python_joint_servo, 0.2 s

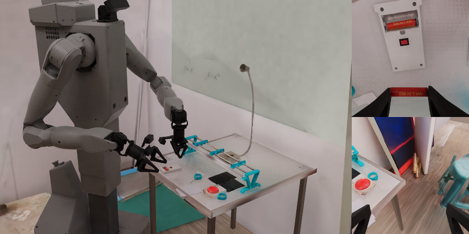R joints 31 -4 -3 125 -5 -26 0, 446 -252 200, 93 0 -37, 0 -100 -1, 89. L joints 24 42 -60 -108 -48 3 85, 401 114 79, -1 0 -100, -60 80 0, 44. Camera 994 -1602 950, -31 89 -34, 94 33 0
right.servo_j([0.535, -0.067, -0.051, 2.179, -0.092, -0.457, 0.008])
right.gripper.move(0.089)
left.servo_j([0.418, 0.740, -1.039, -1.892, -0.842, 0.046, 1.477])
left.gripper.move(0.044)

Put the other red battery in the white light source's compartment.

right.servo_j([0.535, -0.069, -0.055, 2.177, -0.095, -0.454, 0.011])
left.servo_j([0.413, 0.715, -1.065, -1.951, -0.868, 0.181, 1.518])
left.gripper.move(0.040)
